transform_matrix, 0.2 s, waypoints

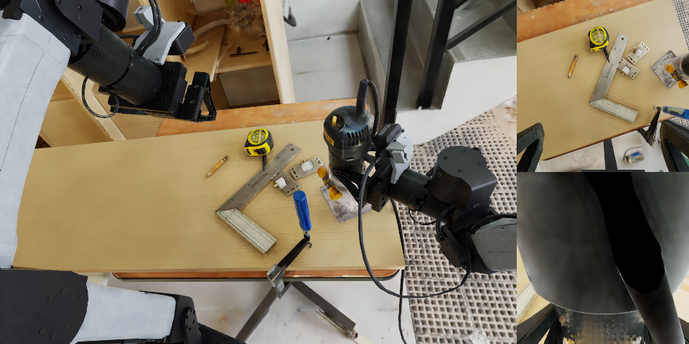R 369 125 132, 32 95 -5, 95 -32 -2, 63. L 272 358 305, 44 -1 -90, 3 -100 3, 98. Camera -14 43 617, 51 38 -77, 38 -90 -19
right matrix: 0.034 0.946 0.323 0.369 0.043 -0.324 0.945 0.125 0.999 -0.018 -0.052 0.132; gripper: 0.063
left matrix: 0.895 0.033 0.445 0.272 0.040 -0.999 -0.008 0.358 0.444 0.025 -0.896 0.305; gripper: 0.098

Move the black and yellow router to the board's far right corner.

right matrix: 0.021 0.944 0.328 0.372 0.031 -0.329 0.944 0.127 0.999 -0.010 -0.037 0.142; gripper: 0.022
